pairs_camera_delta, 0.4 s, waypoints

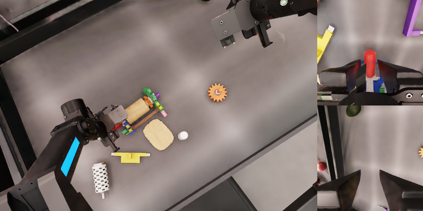R 180 -220 489, -22 -25 94, 47 82 32, 33. L -167 80 724, 21 4 98, -61 -78 16, 33. Camera 767, -1 -19 -98

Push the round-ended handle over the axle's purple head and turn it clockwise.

R: position x=+0 y=+0 z=+0 grip=+1 | L: position x=-37 y=+7 z=-41 rotation rx=+2.2 ry=-5.5 rz=-13.9 grip=-1
